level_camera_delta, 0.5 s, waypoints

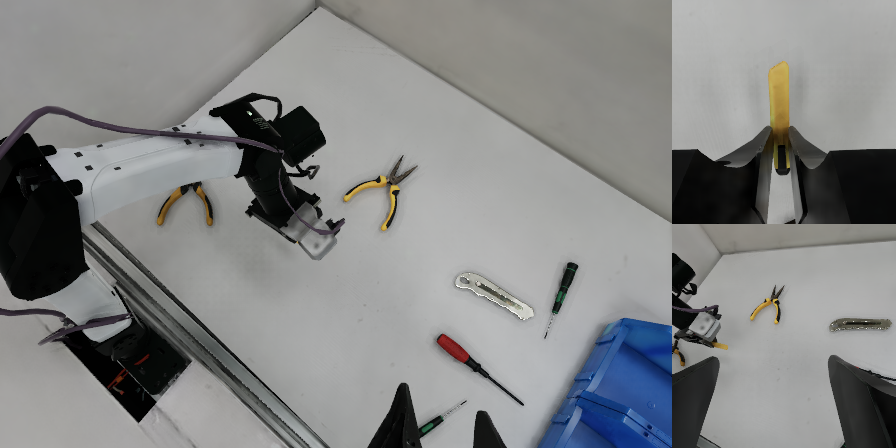R 104 462 -12, 26 9 96, 90 33 -28, 89. L -97 695 276, 22 95 -24, -65 -4 -76, 14. Camera 759, -1 93 37, 100 1 0

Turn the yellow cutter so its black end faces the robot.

R500500500 L549492495502442498486
